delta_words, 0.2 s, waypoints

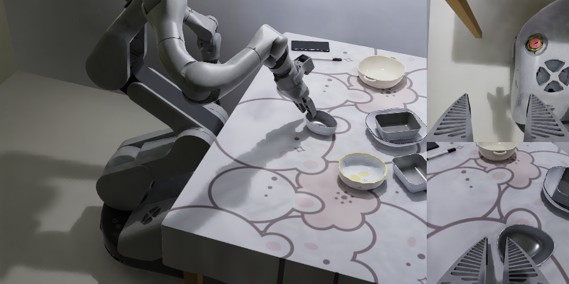R 315 1287 1820, 42 86 28, 65 -7 -76, 35. L 3 1628 2301, 5 100 -1, -28 0 -96, 119. Base. Camera 1330, 0 61 79, 100 0 0

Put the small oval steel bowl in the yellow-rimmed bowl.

R right 2 near 1 tipaway 0 close 35 B500500500
